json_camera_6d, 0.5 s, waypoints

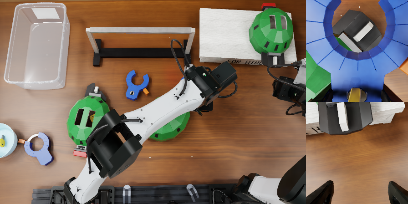R 432 -56 853, 2 -31 95, 98 21 5, 59. L 124 4 829, 2 15 99, 100 4 -2, 43. Camera 894, 0 -31 -95
{"right": {"position": [0.432, -0.056, 0.853], "rotation": [0.216, -0.928, -0.304, 0.976, 0.212, 0.046], "gripper": 0.059}, "left": {"position": [0.124, 0.004, 0.829], "rotation": [0.045, -0.988, 0.147, 0.999, 0.042, -0.023], "gripper": 0.043}}

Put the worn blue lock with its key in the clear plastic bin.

{"right": {"position": [0.432, -0.056, 0.853], "rotation": [0.216, -0.928, -0.304, 0.976, 0.212, 0.046], "gripper": 0.059}, "left": {"position": [-0.084, -0.069, 0.796], "rotation": [-0.083, -0.990, 0.114, 0.997, -0.083, 0.008], "gripper": 0.000}}
